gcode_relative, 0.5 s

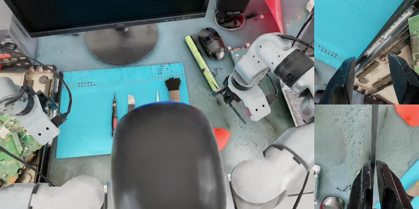R 255 -191 60, 4 3 -100, -44 90 1, 5. L 245 268 88, 21 -9 -97, -51 84 -19, 36. Camera -27 22 682, 42 -4 -91, -8 -100 0

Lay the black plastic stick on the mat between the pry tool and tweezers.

T1 G91 G1 X0.2 Y26.0 Z13.3 A0.0 B0.4 C-2.7 S0.0
T2 G91 G1 X0.0 Y0.0 Z0.0 A0.0 B0.0 C0.0 S37.4
